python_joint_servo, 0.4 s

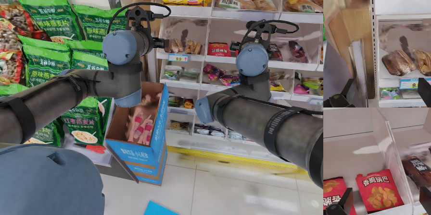R joints -63 -109 -114 3 53 26, 711 -244 87, 81 -26 -52, -30 -95 0, 88. L joints -89 -99 -116 0 85 3, 663 138 143, 82 -7 -57, -9 -100 0, 87. Camera 79 -2 609, 52 12 -84, 12 -99 -6
right.servo_j([-1.094, -1.906, -1.996, 0.057, 0.924, 0.455])
right.gripper.move(0.088)
left.servo_j([-1.545, -1.728, -2.029, 0.002, 1.484, 0.046])
left.gripper.move(0.087)

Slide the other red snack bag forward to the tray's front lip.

right.servo_j([-1.082, -1.825, -2.027, -0.027, 0.957, 0.466])
